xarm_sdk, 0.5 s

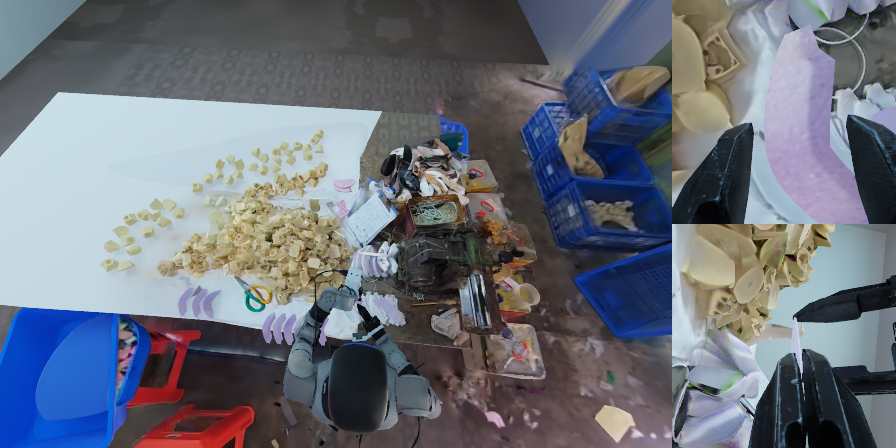R 245 -24 95, 78 62 -3, -9 16 98, 1. L 309 -3 108, 47 -21 -86, -23 -97 11, 41. Camera 56 53 1109, 46 3 -89, 8 -100 0
right.set_servo_cartesian([244.9, -23.8, 94.6, 92.0, 10.3, 129.0])
right.set_gripper_position(10)
left.set_servo_cartesian([309.1, -2.7, 108.1, 172.5, -30.2, -9.7])
left.set_gripper_position(424)

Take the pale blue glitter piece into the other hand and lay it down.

right.set_gripper_position(0)
left.set_servo_cartesian([315.3, 4.0, 128.8, 169.5, -37.2, -8.2])
left.set_gripper_position(508)
